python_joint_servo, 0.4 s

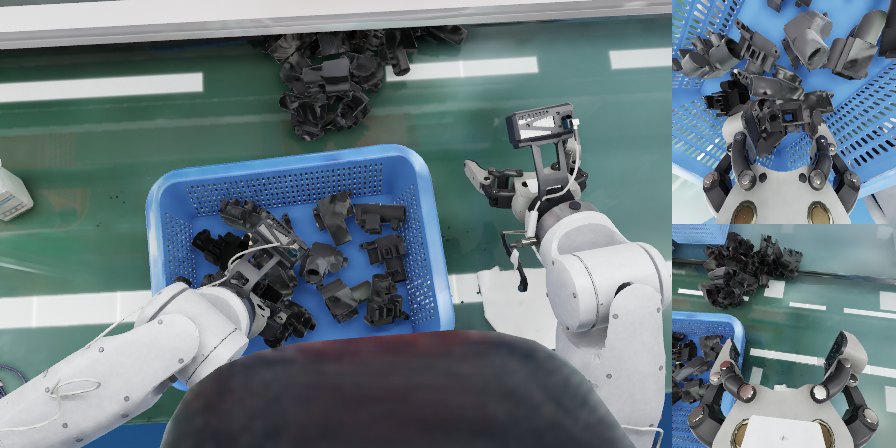R joints -88 -80 92 -125 -76 -3 64, 460 -233 199, 80 15 -58, 16 -99 -3, 121. L joints 61 -48 -32 -121 55 18 -72, 309 104 77, 30 -21 -93, -68 -73 -6, 70. Camera 178 8 1004, 24 -1 -97, -5 -100 0
right.servo_j([-1.539, -1.396, 1.612, -2.190, -1.324, -0.061, 1.115])
right.gripper.move(0.121)
left.servo_j([1.059, -0.842, -0.552, -2.110, 0.959, 0.319, -1.253])
left.gripper.move(0.070)

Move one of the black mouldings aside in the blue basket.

left.servo_j([1.015, -0.850, -0.573, -2.163, 0.941, 0.339, -1.341])
left.gripper.move(0.029)
